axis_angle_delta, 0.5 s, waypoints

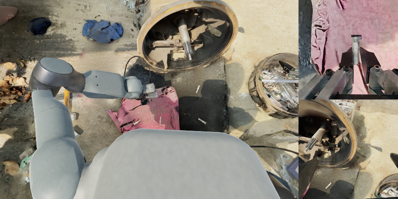R 426 -452 537, 76 32 -57, 39 -92 1, 101. L 354 54 41, 4 -24 -97, -98 -20 1, 12. Camera 95 33 1187, 22 1 -97, 5 -100 0

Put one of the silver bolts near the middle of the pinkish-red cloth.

left position: 0.1 0.0 -1.6; rotation: -0.50 -0.05 0.86 0.1; gripper: 0.0
